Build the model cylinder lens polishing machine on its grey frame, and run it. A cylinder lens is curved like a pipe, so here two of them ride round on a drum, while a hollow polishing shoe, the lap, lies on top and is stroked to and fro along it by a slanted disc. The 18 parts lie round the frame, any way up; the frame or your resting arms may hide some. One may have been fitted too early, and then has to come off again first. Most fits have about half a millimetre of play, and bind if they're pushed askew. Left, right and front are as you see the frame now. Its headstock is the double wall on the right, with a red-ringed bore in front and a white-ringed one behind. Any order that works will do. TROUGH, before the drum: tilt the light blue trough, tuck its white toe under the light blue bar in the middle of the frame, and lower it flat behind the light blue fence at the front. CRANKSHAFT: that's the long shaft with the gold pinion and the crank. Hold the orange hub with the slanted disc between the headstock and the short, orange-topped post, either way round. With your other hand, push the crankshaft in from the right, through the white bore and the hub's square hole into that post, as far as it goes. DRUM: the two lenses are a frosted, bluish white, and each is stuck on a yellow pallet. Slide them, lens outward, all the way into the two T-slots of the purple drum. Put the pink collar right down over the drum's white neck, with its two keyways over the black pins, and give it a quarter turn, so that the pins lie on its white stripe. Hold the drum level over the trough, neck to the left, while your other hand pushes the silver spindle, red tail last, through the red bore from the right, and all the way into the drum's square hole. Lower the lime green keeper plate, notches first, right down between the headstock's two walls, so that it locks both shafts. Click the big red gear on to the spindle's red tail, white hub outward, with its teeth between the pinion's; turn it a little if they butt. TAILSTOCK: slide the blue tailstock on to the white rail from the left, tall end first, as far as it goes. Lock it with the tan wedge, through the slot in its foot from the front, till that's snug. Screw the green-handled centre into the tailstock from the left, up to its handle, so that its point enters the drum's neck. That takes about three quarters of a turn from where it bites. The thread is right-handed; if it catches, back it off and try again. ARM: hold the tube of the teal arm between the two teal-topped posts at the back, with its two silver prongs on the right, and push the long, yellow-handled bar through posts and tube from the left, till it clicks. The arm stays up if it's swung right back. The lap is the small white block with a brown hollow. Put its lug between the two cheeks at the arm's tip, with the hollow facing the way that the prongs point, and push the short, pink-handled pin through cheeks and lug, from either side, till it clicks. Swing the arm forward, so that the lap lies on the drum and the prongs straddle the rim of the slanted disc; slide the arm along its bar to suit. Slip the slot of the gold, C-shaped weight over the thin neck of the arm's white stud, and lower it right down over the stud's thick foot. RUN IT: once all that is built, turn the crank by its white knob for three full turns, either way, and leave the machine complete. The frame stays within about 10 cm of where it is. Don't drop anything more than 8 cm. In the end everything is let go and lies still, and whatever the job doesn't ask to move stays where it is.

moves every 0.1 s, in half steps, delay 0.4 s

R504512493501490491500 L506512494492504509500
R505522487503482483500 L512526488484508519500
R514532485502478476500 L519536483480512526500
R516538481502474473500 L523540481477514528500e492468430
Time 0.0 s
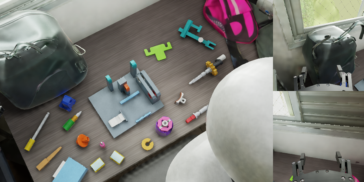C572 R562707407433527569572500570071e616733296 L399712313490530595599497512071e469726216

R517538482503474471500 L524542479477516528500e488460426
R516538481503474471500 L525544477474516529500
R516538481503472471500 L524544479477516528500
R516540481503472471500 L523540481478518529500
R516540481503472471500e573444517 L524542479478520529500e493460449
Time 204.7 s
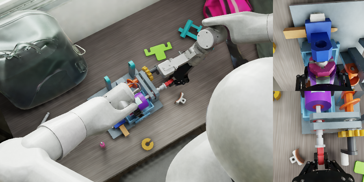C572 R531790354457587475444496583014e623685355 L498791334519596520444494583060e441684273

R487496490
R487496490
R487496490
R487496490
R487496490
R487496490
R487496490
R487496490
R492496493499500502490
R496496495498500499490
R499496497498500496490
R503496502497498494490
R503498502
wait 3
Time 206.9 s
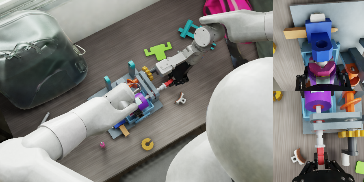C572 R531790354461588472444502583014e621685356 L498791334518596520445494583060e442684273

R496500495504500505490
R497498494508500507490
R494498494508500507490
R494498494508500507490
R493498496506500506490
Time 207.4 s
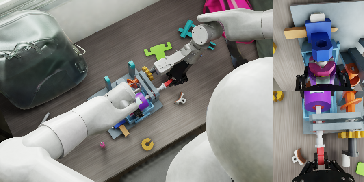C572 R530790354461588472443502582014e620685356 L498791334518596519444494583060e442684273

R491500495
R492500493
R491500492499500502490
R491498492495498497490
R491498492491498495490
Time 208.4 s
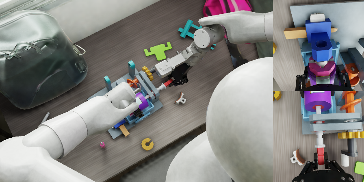C572 R530790354460588474444499583014e621685356 L498791334518597519444494583060e442684273

R491498492
R491498492
R491498492
R491498492
R491498492
R491498492
R491498492
R491498492
R491498492
R491498492
R494498494
R498498496501500503490
R501498498
R503498502
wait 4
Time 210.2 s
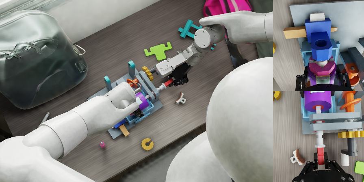C572 R530790354459588474444498583014e621685356 L498791334518596520445493583060e442684273

R499498497493500496490 L498500499497498501490
R498498496486500492490 L498500499496498502490
R493498496486498492490
R490500494490498494490
R491500492497498501490
R491500492504500505490
R492498490511500509490
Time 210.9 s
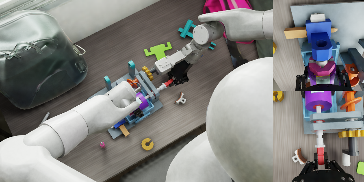C572 R531790354463587468444506582014e620685356 L498791334517597518444494583060e442684274

R491496488515498511490
R490496489515498514490
R490496489515500514490
R490496489512500512490
R494500494508500507490
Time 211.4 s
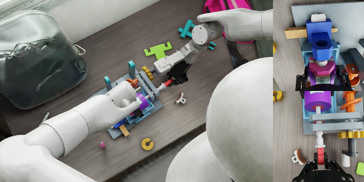C572 R530790354460588474443498582014e621685356 L498791333517597518444494583060e442684274

R493500491501498503490
R493500491496498500490
R493500491488498493490
R492498490483498490490
R491498492490498494490 L503498502
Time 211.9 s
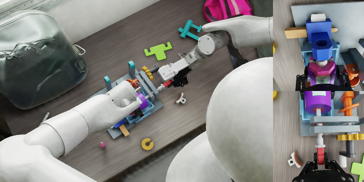C572 R529790354454587481444489582014e623685355 L498791334517597518444494583060e442684274

R492498493 L505498503
R497498494 L505498503
R497498494 L503498502
R497498494
R497498494
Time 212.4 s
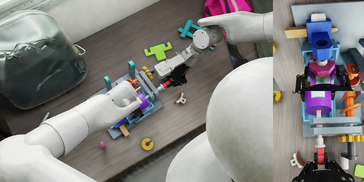C572 R529790353459587474443498582014e620685356 L498791334516597518444494583060e443684274

R497498494
R496498495
R496498495
R496498495
R498498496
R498498496
R496498495
R498500496
R498500496
R492498490 L500500500
R485498486 L497500501
R480498483
R480498483 L496500500
R484496488 L496502500
R485496489 L496502500
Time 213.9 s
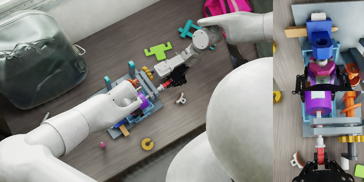C572 R528790352460588474443498582014e620685356 L499790334517597518444494583060e443684274

R484496488 L496502500
R484496488 L496502500
R484496488 L501500503
R484496488 L504498505501502498490
R485496489 L505498503
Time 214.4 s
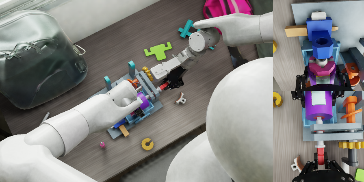C572 R526790350460588474443498582014e618686356 L499790334517597518444495583060e443684274

R489496491 L507496504
R489496491 L507496504
R489496491 L507498504
R489496491 L507498504
R489496491 L507496504
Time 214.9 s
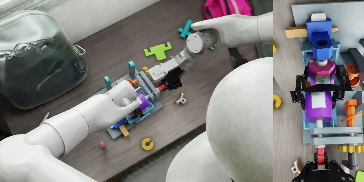C572 R524790350460588474443499582014e617686357 L498791334517597517444495583060e443684274

R489496491 L507496504
R489496491 L507498504
R489496491 L507498504
R489496491 L507498504
R489496491 L507498504
R489496491 L507498504
R489496491 L507498504
R488496488 L509496505
R489496487 L509496505
R489496487 L509496505
R488496488 L509496505
R488496488 L509496505
R488496488 L509496505
R488496488 L509496505
R488496488 L509496505
R488496488 L509496505
R488496488 L509496505
R488496488 L509496505
R488496488 L509496505
R488496488 L509496505
R488496488 L509496505
R488496488 L509496505
R486494485 L512496507
R485492482 L514494508
R485492482 L514494508
R484494484495498504490 L514494508
R486494485495496504490 L514494508
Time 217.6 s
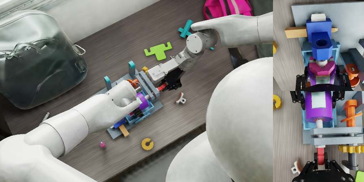C572 R524790350460588475444498583014e617687357 L498791334517597517444495583060e443684274

R486494485497496505490 L514494508
R486492485 L514494508
R486492485 L514494508
R486494485 L514494508
R486494485 L514494508
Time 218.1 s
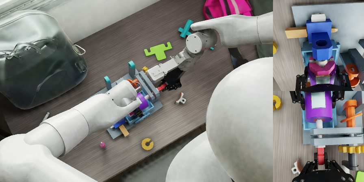C572 R524790350460588474444499583014e617687357 L498791333516597517444495583060e443684274

R486492485 L514494508
R486492485 L514494508
R486494485 L514494508
R486494485 L514494508
R486492485 L514494508
R489494487498498503490 L510496506
R493496491499498502490 L507498504
R496498495 L503498502501500498490
R498500499500500500490 L502500501
R499500497
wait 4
R498500499500500500514 L500500500500500500514
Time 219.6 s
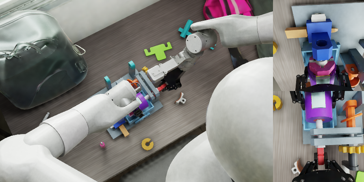C572 R524790350460588474444499583014e617687357 L498791333517597517444495583060e442683274

R500500500500500500508 L500500500500500500509
R500500500500500500506 L500500500500500500508
R508504514 L496508491
R508504514 L496508491
R505504512 L496506491
R503502506 L497504494
